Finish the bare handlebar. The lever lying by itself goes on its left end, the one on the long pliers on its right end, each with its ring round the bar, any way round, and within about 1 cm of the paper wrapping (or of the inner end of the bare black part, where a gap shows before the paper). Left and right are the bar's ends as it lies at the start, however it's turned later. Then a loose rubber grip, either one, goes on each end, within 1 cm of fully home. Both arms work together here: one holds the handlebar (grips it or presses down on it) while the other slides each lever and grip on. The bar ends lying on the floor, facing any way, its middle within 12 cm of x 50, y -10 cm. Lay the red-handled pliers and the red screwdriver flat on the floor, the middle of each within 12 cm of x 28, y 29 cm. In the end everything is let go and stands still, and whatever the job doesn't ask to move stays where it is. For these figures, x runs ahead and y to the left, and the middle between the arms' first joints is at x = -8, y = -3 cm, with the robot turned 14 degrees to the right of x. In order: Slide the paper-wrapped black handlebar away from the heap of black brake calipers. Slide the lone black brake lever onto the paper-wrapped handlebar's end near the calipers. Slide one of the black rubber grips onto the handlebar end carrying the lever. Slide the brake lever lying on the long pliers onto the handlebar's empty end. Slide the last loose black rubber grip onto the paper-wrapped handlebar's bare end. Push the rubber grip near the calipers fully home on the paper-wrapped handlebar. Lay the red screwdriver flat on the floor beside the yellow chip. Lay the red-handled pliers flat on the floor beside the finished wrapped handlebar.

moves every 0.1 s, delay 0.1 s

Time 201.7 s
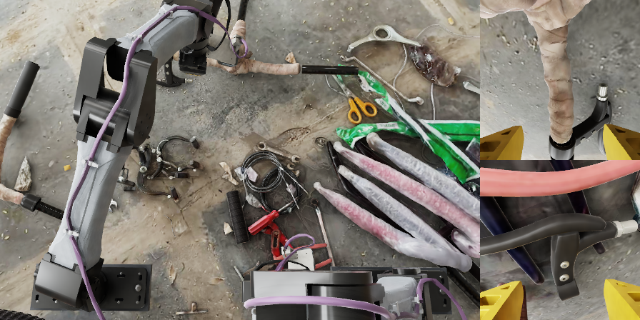C575 R539719228528594481595476519054 L473706370491596526488525404053

R500500501501499500478 L498507502
R500504498501500500488 L496514504501499500500
R501508495 L494522506
R502512495 L494529508
R505514496 L493531508
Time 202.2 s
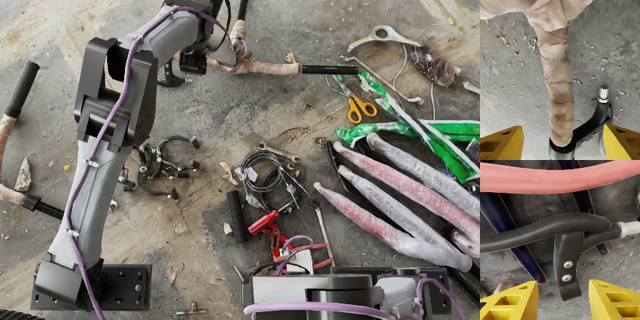C575 R538720227526595483595478522032 L472710370490596525488524404053

R506513498500503497500 L494522511
R505511498500503498500 L497513514503499499500
R504510497500503498500 L499508516504500499500
R503510497500503499500 L499508515504500499500
R504510497500503498500 L497511511
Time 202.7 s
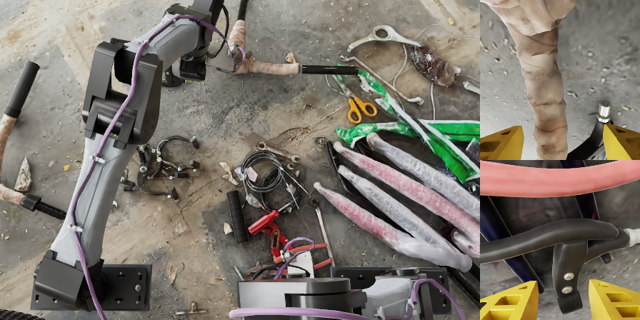C575 R539722227527595483595477522032 L471716371490596525489523403053

R504508498500504498500 L497511509
R504509497500504498500 L497510509
R505511497500504499500 L497508510
R506511497500503498500 L497506510
R505509497499503498500 L497505509
